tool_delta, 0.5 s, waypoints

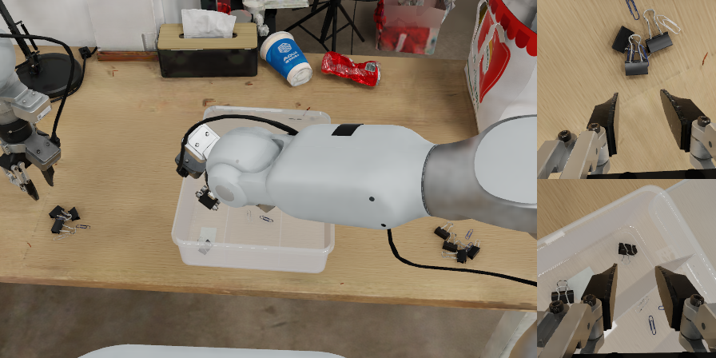R -83 759 638, -19 81 55, 60 -35 72, 34. L -402 800 668, 0 100 0, -47 0 -88, 34. Camera 865, 1 75 66, 100 -1 0

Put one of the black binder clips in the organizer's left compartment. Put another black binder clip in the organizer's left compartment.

R450539469511496472501 L501500500500500500500
